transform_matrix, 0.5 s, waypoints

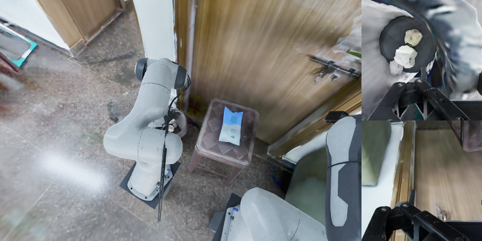R 345 -292 965, 47 2 -88, 2 100 4, 87. L 322 485 222, 7 -11 -99, -48 87 -13, 62. Camera -118 28 1500, 39 22 -89, 49 -87 0
right matrix: -0.884 0.023 0.467 0.345 0.039 0.999 0.025 -0.292 -0.465 0.040 -0.884 0.965; gripper: 0.087
left matrix: -0.873 -0.483 0.067 0.322 -0.487 0.866 -0.114 0.485 -0.002 -0.132 -0.991 0.222; gripper: 0.062

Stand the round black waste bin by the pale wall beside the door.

left matrix: -0.867 -0.494 0.064 0.323 -0.498 0.860 -0.112 0.486 0.000 -0.129 -0.992 0.218
